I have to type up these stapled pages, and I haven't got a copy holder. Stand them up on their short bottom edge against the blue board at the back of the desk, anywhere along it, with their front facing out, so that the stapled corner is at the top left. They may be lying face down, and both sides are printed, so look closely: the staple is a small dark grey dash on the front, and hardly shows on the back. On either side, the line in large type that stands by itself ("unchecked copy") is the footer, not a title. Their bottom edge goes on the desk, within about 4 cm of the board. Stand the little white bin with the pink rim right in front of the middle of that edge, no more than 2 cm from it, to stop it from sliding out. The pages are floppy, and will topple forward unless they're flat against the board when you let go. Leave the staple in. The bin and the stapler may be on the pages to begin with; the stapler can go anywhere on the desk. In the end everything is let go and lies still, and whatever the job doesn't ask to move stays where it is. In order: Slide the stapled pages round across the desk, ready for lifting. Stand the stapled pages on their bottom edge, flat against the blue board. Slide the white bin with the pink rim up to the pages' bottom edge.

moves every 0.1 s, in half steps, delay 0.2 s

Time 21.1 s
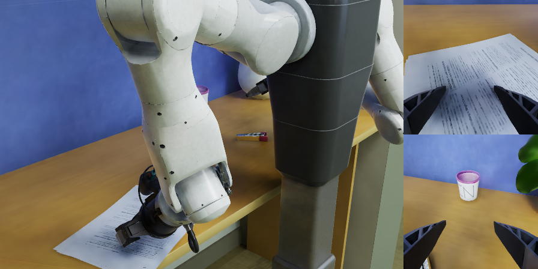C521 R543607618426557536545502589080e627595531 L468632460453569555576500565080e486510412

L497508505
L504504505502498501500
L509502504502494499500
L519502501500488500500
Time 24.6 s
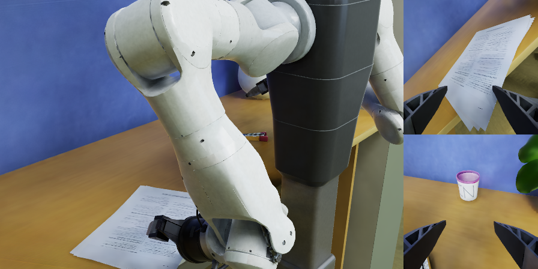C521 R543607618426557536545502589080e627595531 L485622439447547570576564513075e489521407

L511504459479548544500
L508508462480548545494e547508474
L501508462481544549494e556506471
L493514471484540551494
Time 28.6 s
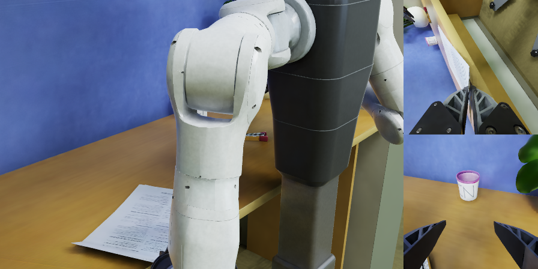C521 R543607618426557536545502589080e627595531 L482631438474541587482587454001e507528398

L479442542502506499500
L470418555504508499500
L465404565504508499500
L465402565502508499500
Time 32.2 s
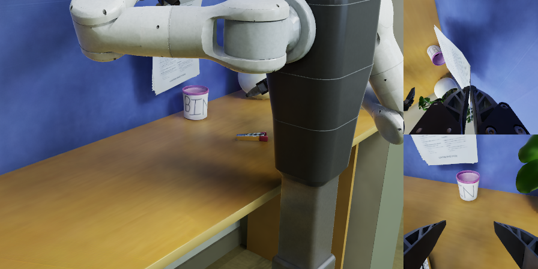C521 R543607618426557536545502589080e627595531 L477535609497560580446432549001e457527485

L486506579
L490504551e523476537
L493500525e510478514
L495498506
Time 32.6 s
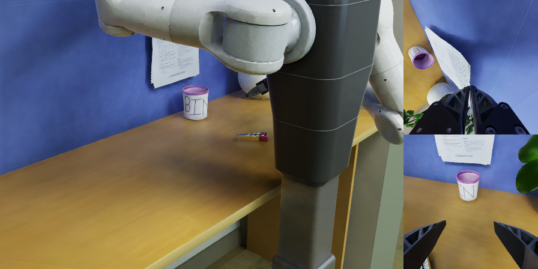C521 R543607618426557536545502589080e627595531 L476536625495560580450429550001e463520499

hold
hold
hold
hold
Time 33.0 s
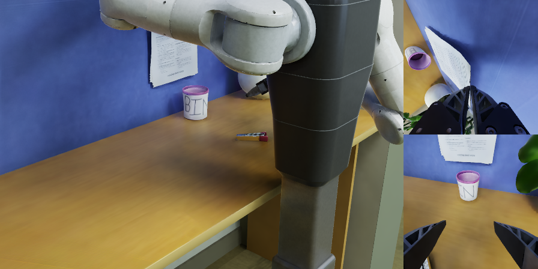C521 R543607618426557536545502589080e627595531 L475536627495560580450429550001e464518500

hold
hold
hold
hold
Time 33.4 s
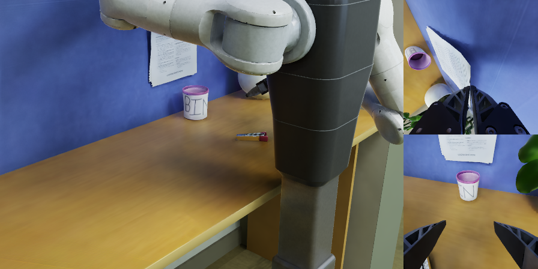C521 R543607618426557536545502589080e627595531 L475536627495560580450429550001e464518500

hold
hold
hold
hold
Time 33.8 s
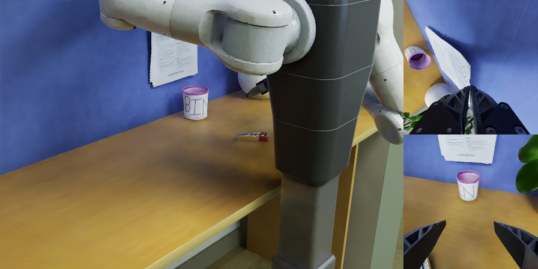C521 R543607618426557536545502589080e627595531 L475536627495560580450429550001e464518500

hold
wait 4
L505526503498498501500
L511550503497496503500
L518570503494496502500
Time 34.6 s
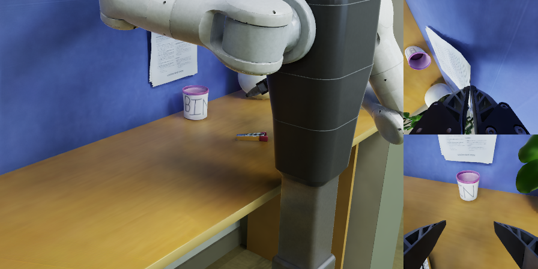C521 R543607618426557536545502589080e627595531 L475536627494560580450429549001e464518501

L520568505496496501500
L523566506e502516508
L528564509e505514511
L528562509
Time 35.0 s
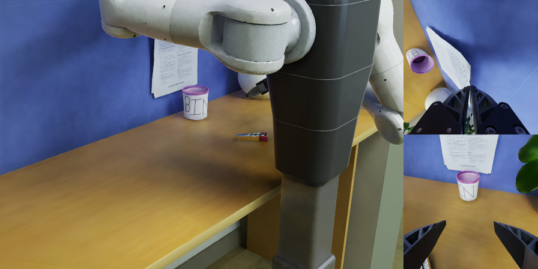C521 R543607618426557536545502589080e627595531 L479549628491560579449429548001e464523502

L530562510
L521556506
L509546502
L502536499
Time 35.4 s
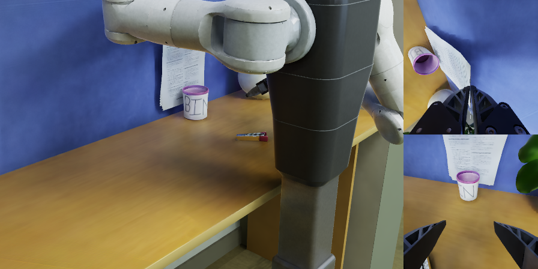C521 R543607618426557536545502589080e627595531 L484559630491561579450429549001e465527504

L502534499
L500532500e500504500
L499534498e500502500
L499520498
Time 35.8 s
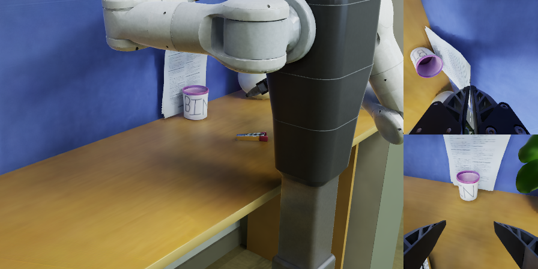C521 R543607618426557536545502589080e627595531 L485566630491561579449429549001e465530504

L499510498
L495502506504502507514
L489500512512502513509
L487502512515502514510
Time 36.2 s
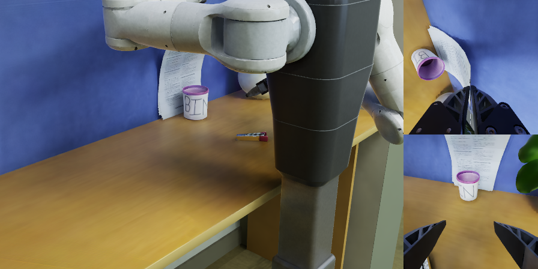C521 R543607618426557536545502589080e627595531 L484567631490559580451427548004e465531504

L488506510512502513505
L487502514518502518515
L484498517523502522513
L488502516521502523519e499496498
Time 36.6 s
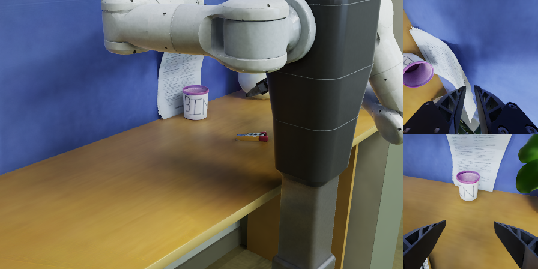C521 R543607618426557536545502589080e627595531 L481565634485546587462416538019e464532503

L488500516521504523513e501488502
L490494515522504527519
L487496514524502524513
L493504510523502522515
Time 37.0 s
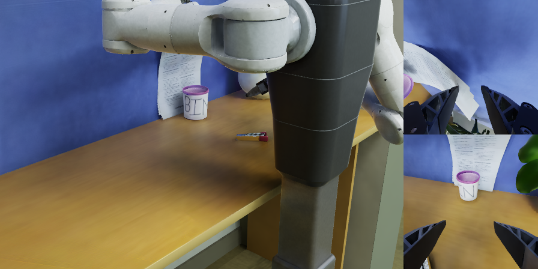C521 R543607618426557536545502589080e627595531 L478562638480526595479405522043e464533503

L495506506521502521510e505492511
L497506505516502518513e508478514
L492498507514502519509
L490500507510500512505
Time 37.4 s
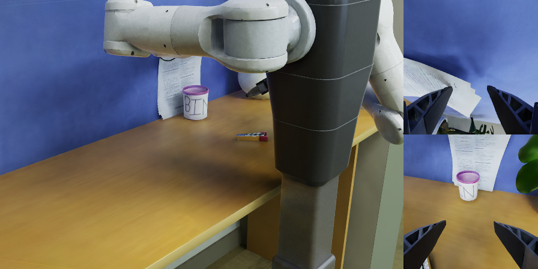C521 R543607618426557536545502589080e627595531 L478561640480507598493400506061e465534505

L490506507507500508500e511488516
L492506509504500505500e511478517
L488504510
L488500510
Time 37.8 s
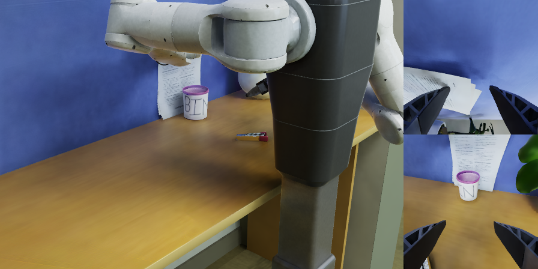C521 R543607618426557536545502589080e627595531 L476561641480500598499400499065e466532507

L488502510
L490504507e507484510
L490504507e508482512
L493500504
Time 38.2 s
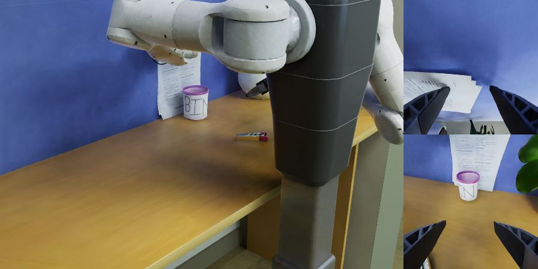C521 R543607618426557536545502589080e627595531 L474561643480500598499400499065e468531509

L494500502
hold
hold
hold
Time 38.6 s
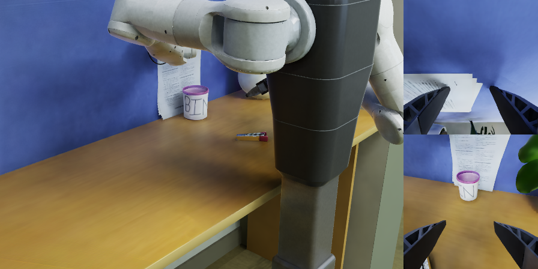C521 R543607618426557536545502589080e627595531 L474561643480499598500400499065e468529510

hold
hold
hold
hold
hold
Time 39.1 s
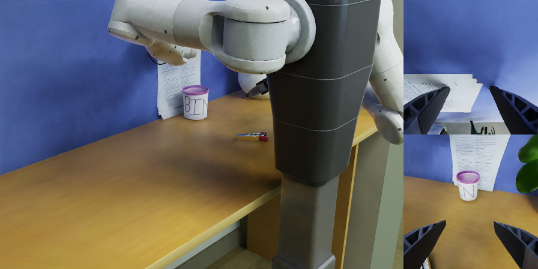C521 R543607618426557536545502589080e626595531 L474561644480500598500400499065e468529510

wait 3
R491504498500504500494 L505502494
R482510497500508500494 L509502489
R457518490500514500479 L524500470
R442526488502522499482 L539496455
R429528485501524502472 L549494440
